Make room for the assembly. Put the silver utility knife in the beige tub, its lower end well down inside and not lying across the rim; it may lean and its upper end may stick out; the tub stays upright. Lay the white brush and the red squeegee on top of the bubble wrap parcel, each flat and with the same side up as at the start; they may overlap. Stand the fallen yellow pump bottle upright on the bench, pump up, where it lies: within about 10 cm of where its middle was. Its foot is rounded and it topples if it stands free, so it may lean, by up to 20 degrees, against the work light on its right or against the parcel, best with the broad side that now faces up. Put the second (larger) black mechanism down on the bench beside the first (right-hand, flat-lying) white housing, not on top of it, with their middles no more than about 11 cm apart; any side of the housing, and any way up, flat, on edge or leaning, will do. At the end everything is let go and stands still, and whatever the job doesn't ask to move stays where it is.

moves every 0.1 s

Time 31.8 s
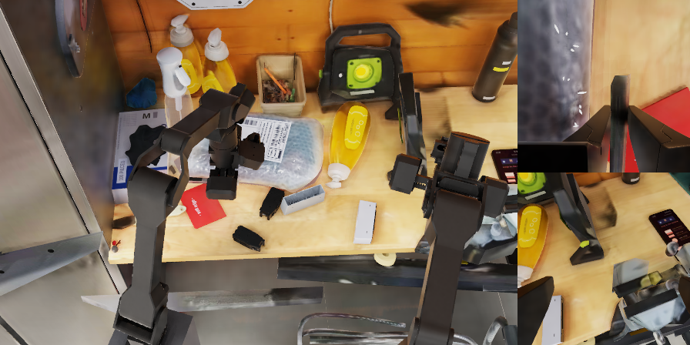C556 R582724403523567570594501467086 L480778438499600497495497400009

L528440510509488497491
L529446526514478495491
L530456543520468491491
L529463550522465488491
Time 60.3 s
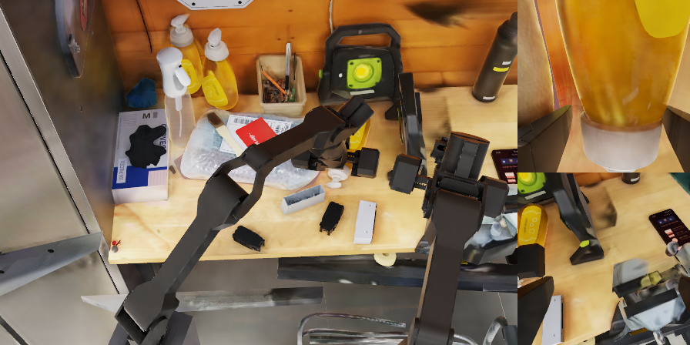C556 R582724403523567570594501467086 L542787448522595522595484472061

L500501499500501500492
L501500500500501500492
L499501500500500500492
L500499500500500500492
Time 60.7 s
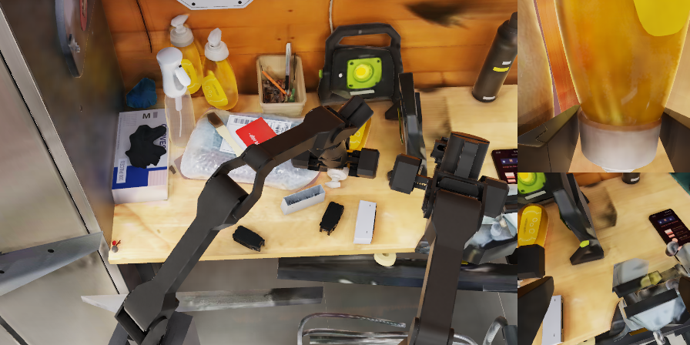C556 R582724403523567570594501467086 L542787448522595522595484472049

L500501500500500500492
L501500500500500500495
L500500500500500500495
L500500500500500500506
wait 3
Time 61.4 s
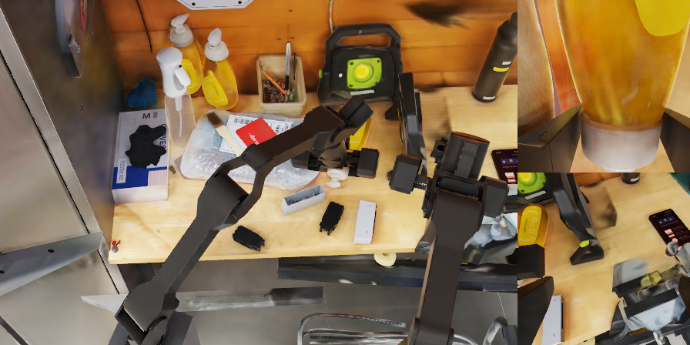C556 R582724403523567570594501467086 L542787448522595522595484472048

L495491501508504500500
L490481502516507499500
L487474502522510498500
L488468502524511496500
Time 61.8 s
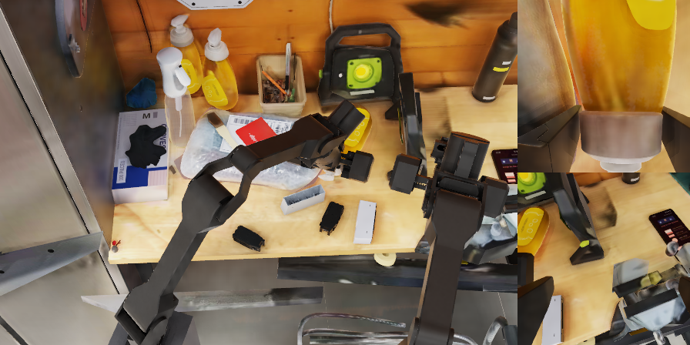C556 R582724403523567570594501467086 L538780448528588539590490459048

L489468499523512494500
L491468498522512492500
L493467495522511490500
L495466494522511488500
